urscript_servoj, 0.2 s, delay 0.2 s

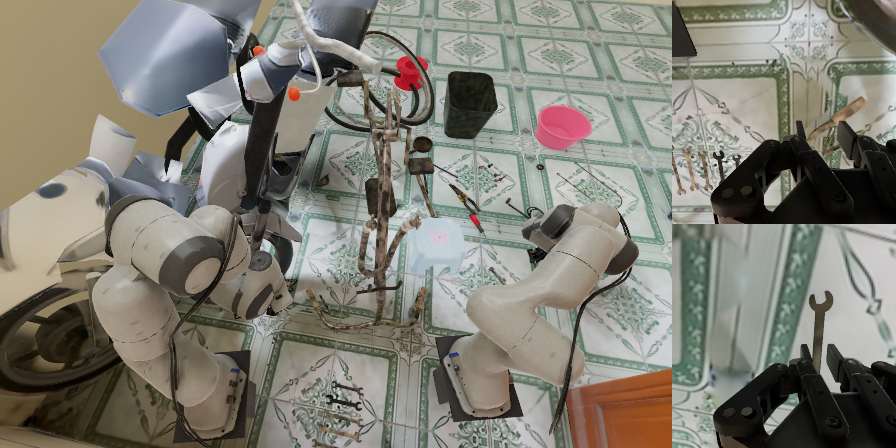R joints -48 74 0 -84 0 158 -49, 424 -869 70, 0 0 -100, 1 100 0, 23. L joints -35 14 -6 -170 -10 183 74, 235 210 278, -1 0 -100, 96 -27 -1, 39. Camera -167 18 1434, 53 -2 -85, -7 -100 -2
servoj([-0.8427, 1.2894, -0.0023, -1.4617, 0.0006, 2.7578, -0.8475]) # right
rq_move(189) # right
servoj([-0.6122, 0.2494, -0.1017, -2.9640, -0.1820, 3.1977, 1.2928]) # left
rq_move(142) # left

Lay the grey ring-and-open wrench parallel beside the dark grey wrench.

servoj([-0.8399, 1.2959, -0.0047, -1.4547, -0.0059, 2.7589, -0.8449]) # right
rq_move(255) # right
rq_move(144) # left
